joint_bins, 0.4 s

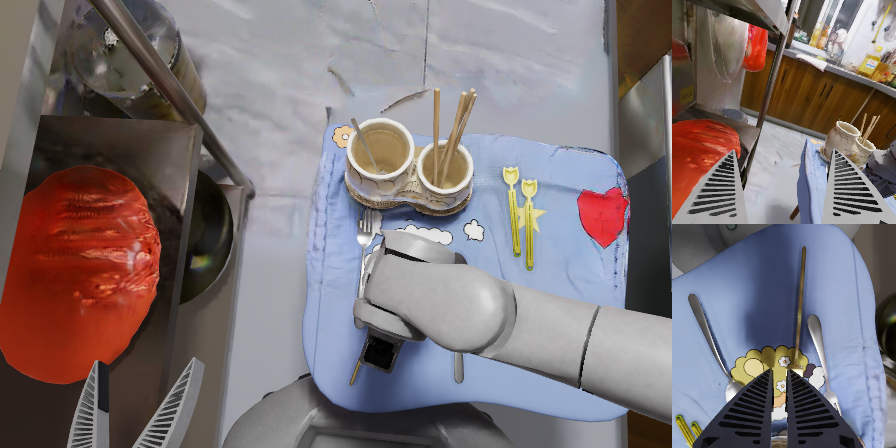R joints 34 -25 -114 -96 -15 -4 66, 471 -29 40, 12 -4 -99, 27 96 -1, 16. L joints 126 -17 -9 -163 -16 23 -14, 333 257 230, 92 -1 -38, 11 -95 30, 119. Camera 374 3 857, 22 9 -97, 9 -99 -7

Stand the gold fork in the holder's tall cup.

133 136 121 124 136 115 123 36 128 128 128 128 128 128 128 253
